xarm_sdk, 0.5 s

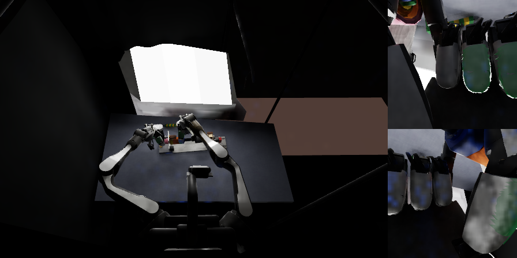R 509 94 94, -52 44 -73, -83 -5 56, 42, tips 29 107 71, 31 39 76, 19 75 5, 35 73 -7, 50 72 -24. L 494 207 87, -14 -79 -60, 93 10 -34, 26, tips 39 -104 65, 38 -52 69, 19 -76 8, 34 -74 -5, 46 -74 -24. Camera -182 24 1294, 54 -1 -84, 0 -100 1
right.set_servo_cartesian([509.5, 93.9, 93.7, 142.8, 23.0, -103.2])
right.set_gripper_position(372)
right.move_thumb(28.7, 107.1, 71.2)
right.move_index(31.4, 39.4, 76.1)
right.move_middle(19.2, 75.3, 4.9)
right.move_ring(35.2, 73.0, -7.3)
right.move_little(49.7, 72.1, -24.0)
left.set_servo_cartesian([494.4, 207.5, 87.0, -150.3, 46.2, 118.2])
left.set_gripper_position(236)
left.move_thumb(39.3, -103.9, 65.4)
left.move_index(37.9, -51.8, 68.6)
left.move_middle(19.1, -75.9, 8.0)
left.move_ring(34.1, -73.5, -5.4)
left.move_little(45.9, -73.8, -24.0)

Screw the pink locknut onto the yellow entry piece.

right.set_servo_cartesian([509.3, 93.7, 93.7, 142.8, 22.9, -103.1])
right.set_gripper_position(267)
right.move_thumb(28.6, 107.8, 71.3)
right.move_index(31.4, 39.3, 76.1)
right.move_ring(35.3, 73.0, -7.2)
left.set_servo_cartesian([494.2, 207.6, 86.8, -150.4, 46.0, 118.2])
left.set_gripper_position(408)
left.move_thumb(39.0, -107.7, 65.9)
left.move_index(38.1, -49.1, 69.2)
left.move_little(45.8, -73.7, -24.1)
